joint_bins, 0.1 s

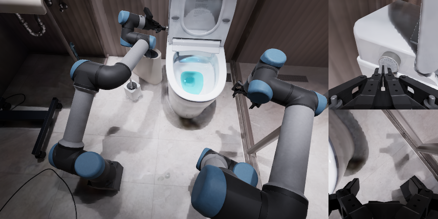R joints -204 -117 116 -90 -90 17, 333 -352 468, 1 -1 -100, -66 -75 0, 85. L joints -194 -31 42 -152 -133 30, 917 83 431, 38 -80 -47, -90 -43 -1, 1. Camera -156 2 1195, 50 3 -87, 7 -100 0

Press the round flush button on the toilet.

128 128 128 128 128 128 255 131 125 132 129 126 130 123
